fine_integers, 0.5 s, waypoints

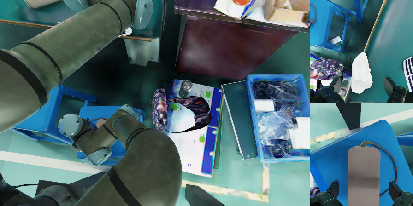R 277 283 568, 0 0 -100, 28 96 0, 87. L 699 200 845, 0 0 -100, 93 36 0, 79. Camera 230 1 1530, 24 3 -97, 14 -99 1
27708,28319,56838,-4484,-31069,-44,8737,69865,19952,84467,-17775,-25856,22,7861

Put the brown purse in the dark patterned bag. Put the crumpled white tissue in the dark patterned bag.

27821,28409,52170,-4489,-31091,94,8757,69701,20235,80967,-17949,-25831,-69,7789
